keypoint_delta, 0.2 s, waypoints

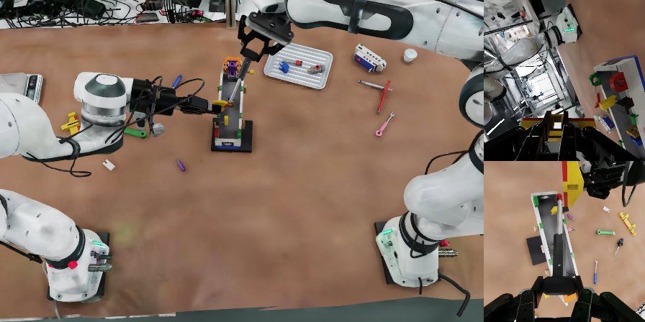R 29 815 726, -38 92 -11, -90 -34 27, 48. L -69 854 562, 96 28 -2, -25 89 37, 20. Camera 1221, 0 90 43, 100 0 0

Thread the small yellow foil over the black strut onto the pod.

R487487503462485508533511487 L500500500505483493495517507
